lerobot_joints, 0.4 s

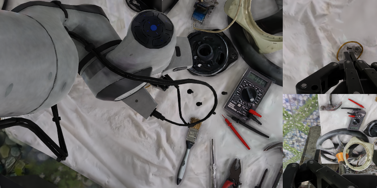R joints -2 -62 -8 -161 -4 126 -8, 345 -333 386, 44 0 -90, -1 100 0, 88. L joints -31 22 3 -134 1 156 -20, 449 43 19, 0 2 -100, 18 98 2, 4. Camera 250 -46 886, 18 9 -98, 46 -89 0
{"right_j1.pos": -2.5, "right_j2.pos": -62.1, "right_j3.pos": -8.1, "right_j4.pos": -161.2, "right_j5.pos": -4.0, "right_j6.pos": 125.6, "right_j7.pos": -7.5, "right_grip.pos": 100, "left_j1.pos": -30.9, "left_j2.pos": 22.3, "left_j3.pos": 2.5, "left_j4.pos": -134.5, "left_j5.pos": 0.8, "left_j6.pos": 156.4, "left_j7.pos": -19.7, "left_grip.pos": 4}

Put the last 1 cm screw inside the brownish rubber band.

{"right_j1.pos": -2.5, "right_j2.pos": -62.1, "right_j3.pos": -8.1, "right_j4.pos": -161.2, "right_j5.pos": -4.0, "right_j6.pos": 125.6, "right_j7.pos": -7.5, "right_grip.pos": 100, "left_j1.pos": -30.3, "left_j2.pos": 23.2, "left_j3.pos": 1.5, "left_j4.pos": -133.3, "left_j5.pos": -0.1, "left_j6.pos": 156.0, "left_j7.pos": -19.9, "left_grip.pos": 0}
